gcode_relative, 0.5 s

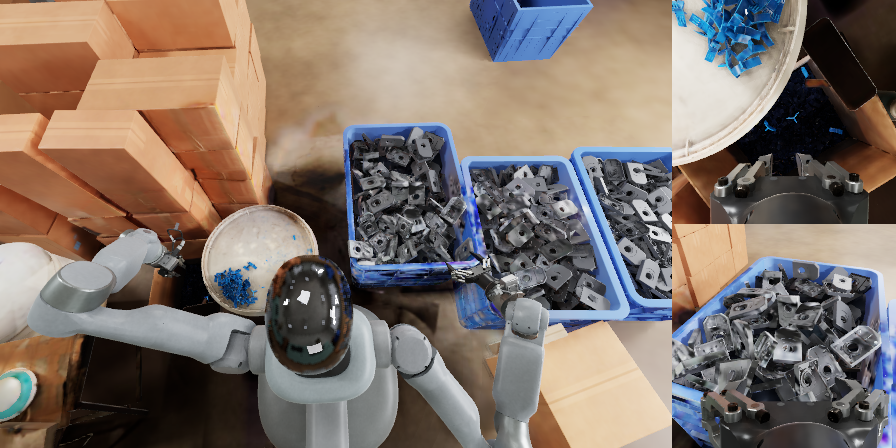R 305 -459 547, 76 30 -58, 37 -93 1, 97. L 282 557 418, 3 5 -100, -89 45 0, 26. Camera -47 -39 1570, 42 0 -91, 1 -100 0

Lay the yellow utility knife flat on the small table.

T2 G91 G1 X68.3 Y-199.9 Z9.0 A4.8 B0.6 C-44.7 S27.0
